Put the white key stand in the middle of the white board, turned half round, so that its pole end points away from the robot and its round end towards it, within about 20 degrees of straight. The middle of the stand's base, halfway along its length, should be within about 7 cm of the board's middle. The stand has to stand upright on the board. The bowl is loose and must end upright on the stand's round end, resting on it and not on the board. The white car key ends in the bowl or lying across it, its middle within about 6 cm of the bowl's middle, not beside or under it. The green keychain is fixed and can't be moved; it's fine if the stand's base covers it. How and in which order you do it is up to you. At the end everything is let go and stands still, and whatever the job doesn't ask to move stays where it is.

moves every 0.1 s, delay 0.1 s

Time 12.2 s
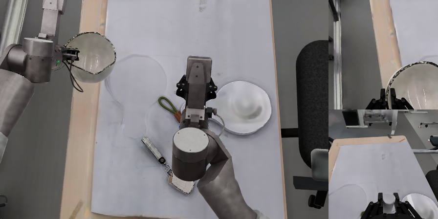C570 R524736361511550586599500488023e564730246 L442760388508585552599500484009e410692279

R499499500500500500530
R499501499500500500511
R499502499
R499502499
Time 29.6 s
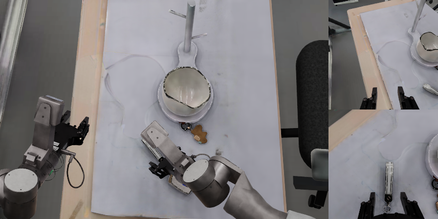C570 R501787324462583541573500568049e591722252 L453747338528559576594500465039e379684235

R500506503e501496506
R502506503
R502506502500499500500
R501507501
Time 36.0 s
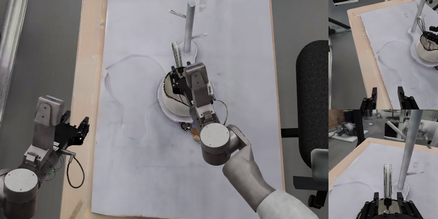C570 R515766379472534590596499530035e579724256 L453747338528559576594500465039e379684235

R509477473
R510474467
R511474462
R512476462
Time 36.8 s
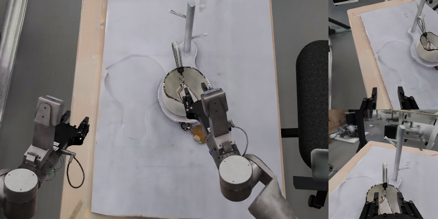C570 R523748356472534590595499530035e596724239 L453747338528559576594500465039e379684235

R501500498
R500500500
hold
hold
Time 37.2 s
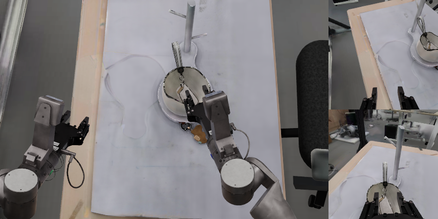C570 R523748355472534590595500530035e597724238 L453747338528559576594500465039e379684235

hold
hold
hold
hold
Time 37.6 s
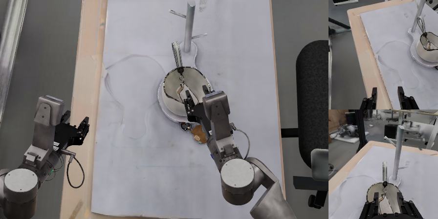C570 R523748355472534590596499530035e597724238 L453747338528559576594500465039e379684235

hold
hold
hold
hold
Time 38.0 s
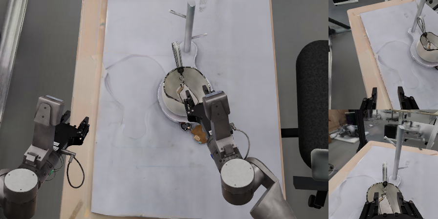C570 R523748355472534590596500530035e597724238 L453747338528559576594500465039e379684235

hold
hold
hold
hold
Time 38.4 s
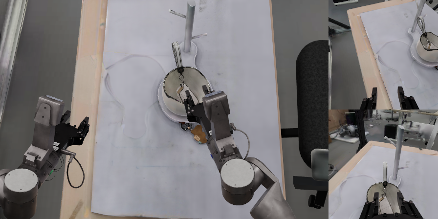C570 R523748355472534590596500530035e597724238 L453747338528559576594500465039e379684235

done
